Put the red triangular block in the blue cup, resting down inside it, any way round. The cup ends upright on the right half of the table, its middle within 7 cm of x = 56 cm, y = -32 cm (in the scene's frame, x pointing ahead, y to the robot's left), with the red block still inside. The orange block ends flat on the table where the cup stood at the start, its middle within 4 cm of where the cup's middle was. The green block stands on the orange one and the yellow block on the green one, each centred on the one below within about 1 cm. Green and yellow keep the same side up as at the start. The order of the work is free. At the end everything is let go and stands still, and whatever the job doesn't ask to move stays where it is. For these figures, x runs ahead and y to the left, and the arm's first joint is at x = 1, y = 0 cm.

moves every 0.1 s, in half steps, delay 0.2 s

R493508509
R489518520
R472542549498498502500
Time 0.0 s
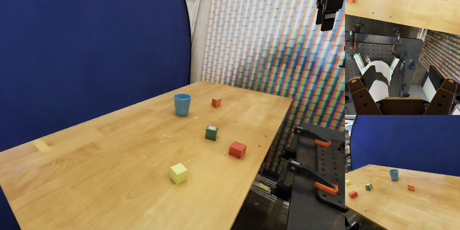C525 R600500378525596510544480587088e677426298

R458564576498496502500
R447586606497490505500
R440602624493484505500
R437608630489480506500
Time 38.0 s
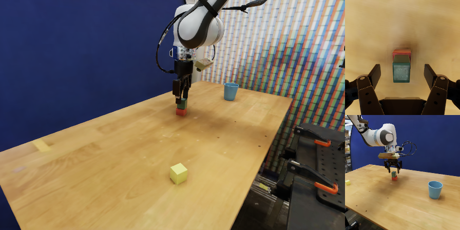C525 R514570429500600500543500590079e591437369

R501464409500506500500
R503480362500516500500
R506488331502526500500
R505494315504534501500
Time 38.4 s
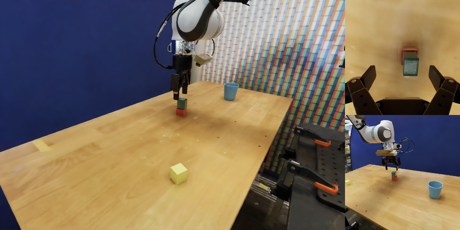C525 R512566422500600499543501590088e592434366

R507494312504538501500
R510494318507540503500
R511494324507542503500
R512494328507542505500
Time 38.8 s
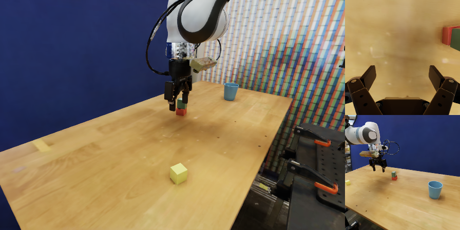C525 R510567395502600498554501584088e592429356

R510494330507542505500
R508496330505540505500
R506498333505540505500
R507504347505534505500
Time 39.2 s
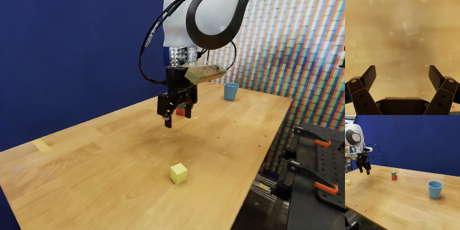C525 R509568367502600498569500572088e593426346

R505508361505530505500
R506516391505522505500
R505524418507516505500
R505528455507510505500
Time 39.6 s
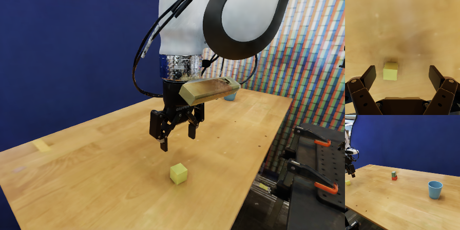C525 R508570342502600498579500561088e592425338

R503532479505508505500
R502524498505506505500
R501516506505506505500
R499508506505504505500
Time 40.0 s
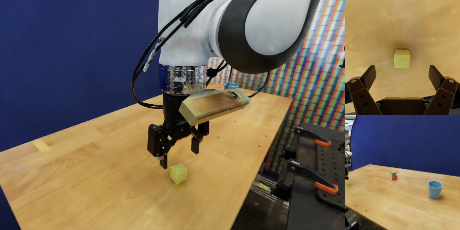C525 R509573333502600498581499558088e591425334

R499504506505504505500
R499502506505504505500
R499502506505504505500
R501504506505502503500
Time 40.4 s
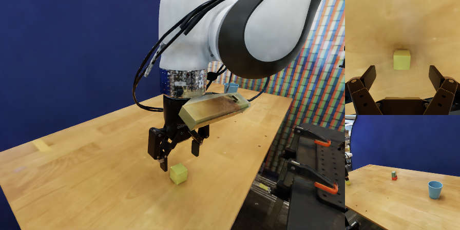C525 R509574333502600498582499558088e590426334

R503504504
hold
hold
hold
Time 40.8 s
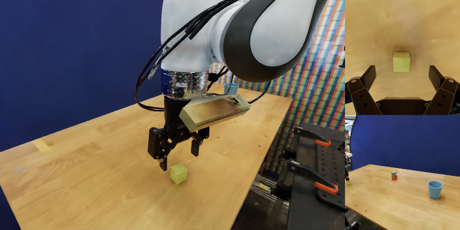C525 R509574334500600500582500557088e590426334

hold
hold
hold
R500508500
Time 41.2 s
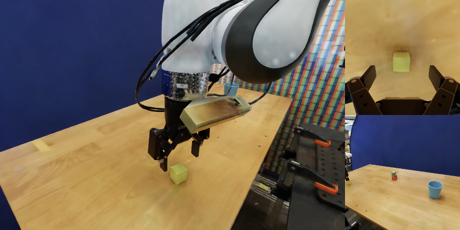C525 R509575334500600500582500557088e589426334

R498518500
R498532498
R498544498
R498542498
R496536499
R494522499
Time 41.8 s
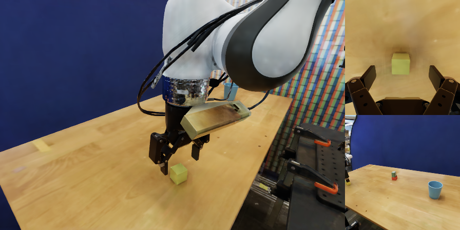C525 R509578334500600500582500557088e588428334

R490510500
R490502500500502500460
R488500500500502500460
R490500500500500500460
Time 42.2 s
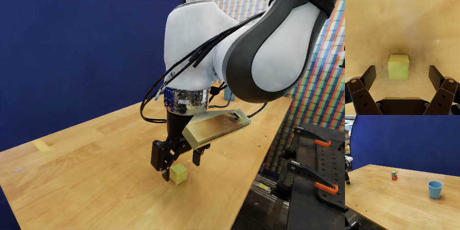C525 R510581333500600500582500557086e586429334

R492502499500500500460
R494502501500500500460
R496502501500500500460
R498504500500500498460
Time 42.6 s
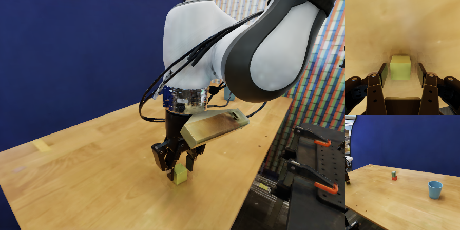C525 R509581333500600500582500557043e586430334

R500502500500500498466
R502502500500500498468
R502502500500500498468
R502488500500500498468
